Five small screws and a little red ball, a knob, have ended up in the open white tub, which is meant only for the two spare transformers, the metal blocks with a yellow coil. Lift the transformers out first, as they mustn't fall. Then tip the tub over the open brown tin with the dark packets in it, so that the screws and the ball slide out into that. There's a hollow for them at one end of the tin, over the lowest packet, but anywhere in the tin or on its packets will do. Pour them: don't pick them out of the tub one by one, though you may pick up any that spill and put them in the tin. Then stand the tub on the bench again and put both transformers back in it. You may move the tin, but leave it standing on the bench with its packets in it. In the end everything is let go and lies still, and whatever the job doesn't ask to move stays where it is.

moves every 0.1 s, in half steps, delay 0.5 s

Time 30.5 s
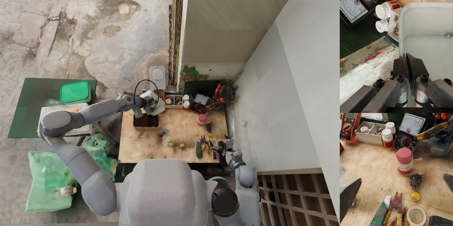C570 R576771312473558577594500533102e584722164 L485778373557573536426565485003e385672295

L493510458521512492498
L493504460523514490498
L489506461523514490498e469532464
L487508461521512490498e471532464
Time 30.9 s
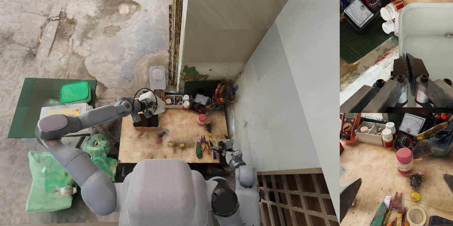C570 R576771312473558577594500533102e584722164 L485777368564565542428569504003e381674291

L487504465521512488498
L486504467523514488498
L478510470523512488498
L474512470521512488498
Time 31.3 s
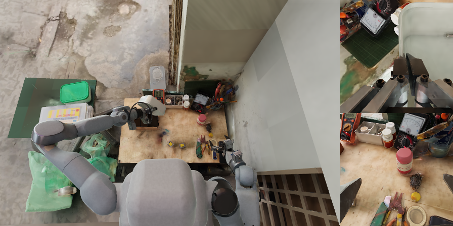C570 R576771312473558577594500533102e584722164 L484778361572553545433570524003e376678285

L474512472521512488498
L472512476521512488498
L479512486512506493498
L479514491510504493498
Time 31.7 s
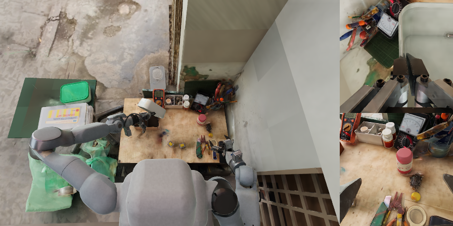C570 R576771312473558577594500533102e584722164 L482778354581538544443570544003e372683280

L485504489513506491498
L483512489512506493498
L489506493510504495498
L490504497508504495498e497522492
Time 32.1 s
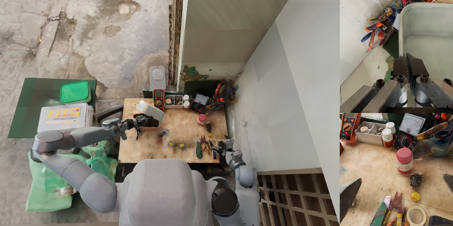C570 R576771312473558577594500533102e584722164 L478780348587527541453567557003e371688278

L492502495508504493498e497524490
L488504497508502493498
L488506495508504495498
L490506497508504495498
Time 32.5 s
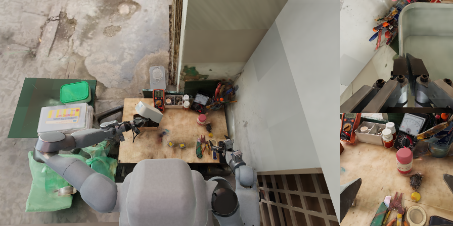C570 R576771312473558577594500533102e584722164 L476781346590519538459565564003e371692278

L492502501506502498498
L496502502
Le497508492
Le497508492
